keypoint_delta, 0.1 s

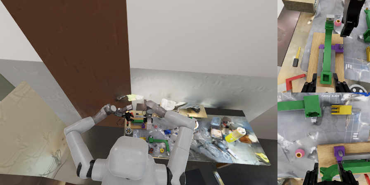R 111 1091 554, 0 100 -2, -100 0 7, 44. L -40 1083 600, 71 70 7, 11 0 -99, 34. Camera 1193, 2 76 65, 100 -2 0

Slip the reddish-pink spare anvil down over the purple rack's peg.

R579539486500497477512502495 L500500500500500495499500504
